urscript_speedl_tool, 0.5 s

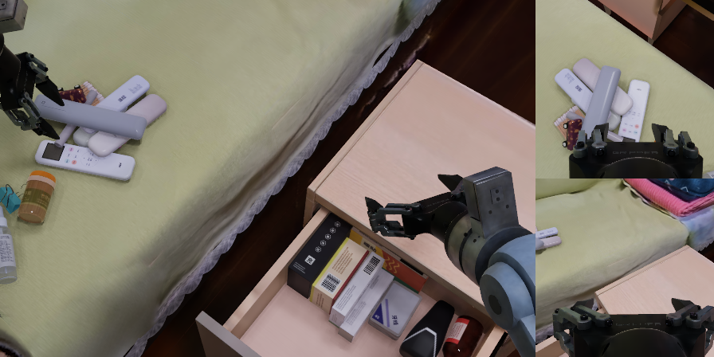R 177 778 437, -25 65 71, 94 0 33, 103. L -323 849 596, 29 96 4, 3 4 -100, 60. Camera 958, 0 87 50, 100 0 0

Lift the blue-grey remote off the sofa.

speedl(in_tool([0.045, 0.004, 0.055, 0.06, -0.02, -0.05]), a=5) # right
rq_move(0) # right
speedl(in_tool([0.006, -0.069, 0.026, -0.09, -0.11, 0.30]), a=5) # left
rq_move(109) # left
